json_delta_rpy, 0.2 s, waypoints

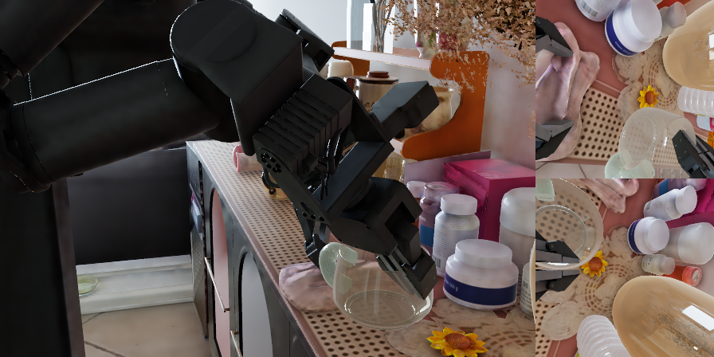R 256 -406 103, 60 8 -80, 34 -93 16, 9. L 262 -218 35, 28 -58 -76, -90 -43 0, 81. Camera 1 -900 363, 19 94 -27, 98 -20 -1

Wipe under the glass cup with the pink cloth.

{"right": {"position": {"x": 0.7, "y": -0.7, "z": 0.4}, "rotation": {"roll": -0.2, "pitch": -0.1, "yaw": 0.4}, "grip": 0.00}, "left": {"position": {"x": -2.4, "y": -4.1, "z": -4.0}, "rotation": {"roll": 0.7, "pitch": 0.4, "yaw": -0.2}, "grip": 0.74}}
